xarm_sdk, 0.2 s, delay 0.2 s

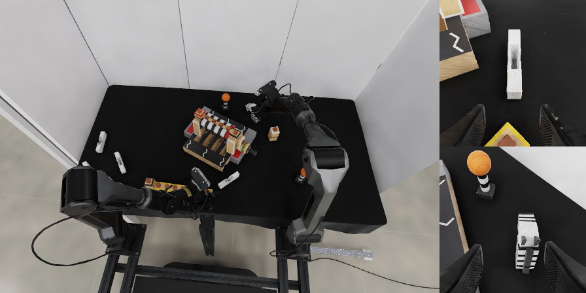R 495 -180 134, 55 44 -71, 66 -75 4, 55. L 161 1 53, 46 -61 -64, -79 -61 0, 47. Camera -158 -24 922, 50 0 -87, 3 -100 2
right.set_servo_cartesian([494.6, -179.9, 133.8, 176.6, -44.6, 43.5])
right.set_gripper_position(468)
left.set_servo_cartesian([161.1, 1.1, 53.3, -179.9, -49.9, -52.7])
left.set_gripper_position(397)

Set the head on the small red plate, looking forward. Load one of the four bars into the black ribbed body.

right.set_servo_cartesian([498.1, -204.1, 83.2, 180.3, -40.1, 38.0])
right.set_gripper_position(476)
left.set_servo_cartesian([161.1, 1.2, 53.3, -179.9, -49.9, -52.8])
left.set_gripper_position(392)
